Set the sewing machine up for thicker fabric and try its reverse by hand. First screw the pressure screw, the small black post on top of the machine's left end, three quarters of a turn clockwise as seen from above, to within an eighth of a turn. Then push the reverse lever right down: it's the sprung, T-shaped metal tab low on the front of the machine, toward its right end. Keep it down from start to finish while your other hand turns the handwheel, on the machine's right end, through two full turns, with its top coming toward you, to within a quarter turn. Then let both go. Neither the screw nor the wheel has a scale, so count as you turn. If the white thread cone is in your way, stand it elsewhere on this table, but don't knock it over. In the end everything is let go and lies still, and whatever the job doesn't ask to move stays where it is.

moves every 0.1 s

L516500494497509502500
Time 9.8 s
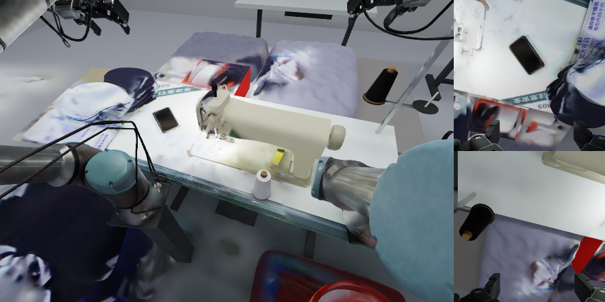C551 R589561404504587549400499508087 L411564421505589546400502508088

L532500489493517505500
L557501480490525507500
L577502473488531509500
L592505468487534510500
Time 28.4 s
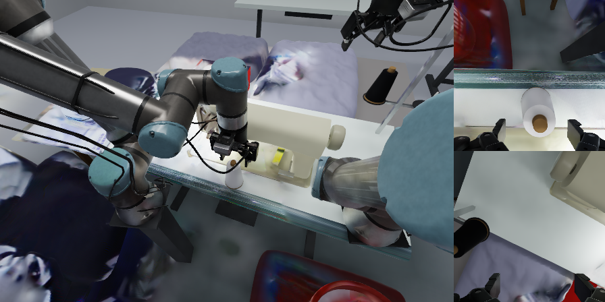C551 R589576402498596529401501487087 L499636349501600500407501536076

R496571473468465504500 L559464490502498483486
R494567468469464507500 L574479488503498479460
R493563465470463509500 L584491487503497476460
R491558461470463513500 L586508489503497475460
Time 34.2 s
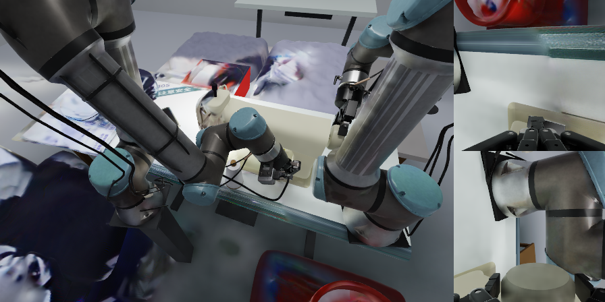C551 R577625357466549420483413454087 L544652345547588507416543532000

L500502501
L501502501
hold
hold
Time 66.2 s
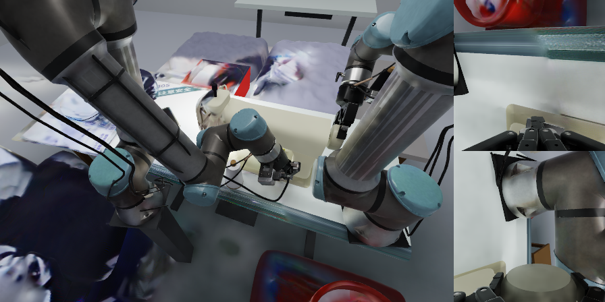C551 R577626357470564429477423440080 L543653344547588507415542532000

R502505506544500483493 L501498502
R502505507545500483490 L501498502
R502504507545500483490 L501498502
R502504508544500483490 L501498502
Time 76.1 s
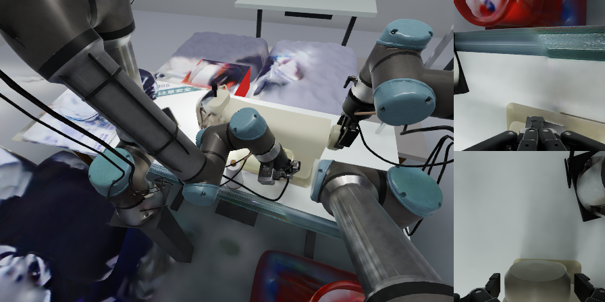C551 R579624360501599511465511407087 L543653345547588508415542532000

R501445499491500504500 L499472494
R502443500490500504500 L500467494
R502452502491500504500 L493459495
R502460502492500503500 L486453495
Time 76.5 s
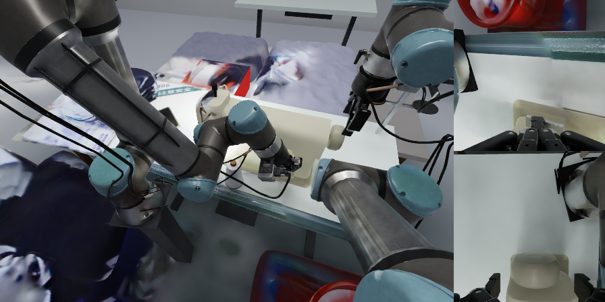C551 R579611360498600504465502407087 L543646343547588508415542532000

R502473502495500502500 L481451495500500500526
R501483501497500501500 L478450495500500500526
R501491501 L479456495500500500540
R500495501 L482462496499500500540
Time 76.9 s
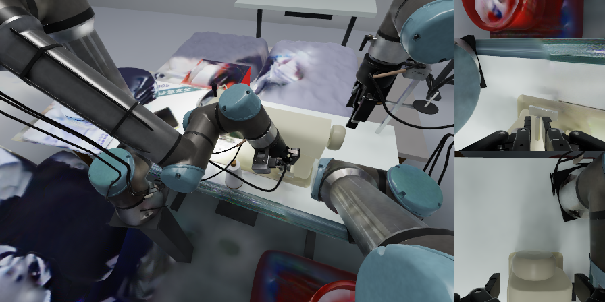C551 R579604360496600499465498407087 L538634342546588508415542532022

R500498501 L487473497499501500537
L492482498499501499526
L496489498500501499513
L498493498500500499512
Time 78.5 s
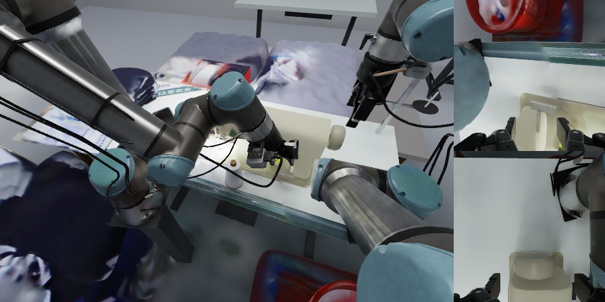C551 R579604361496600499465498407087 L535628342547588507415543532053

hold
hold
hold
hold
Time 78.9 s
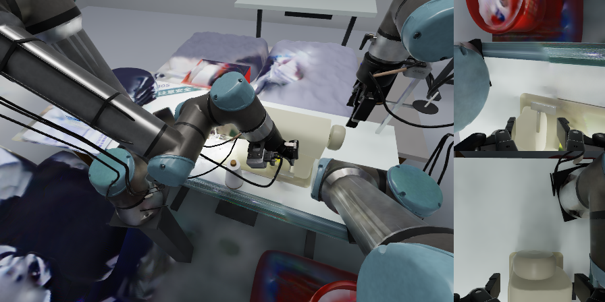C551 R579604361496600499465498407087 L535628342547588507415543532053

done
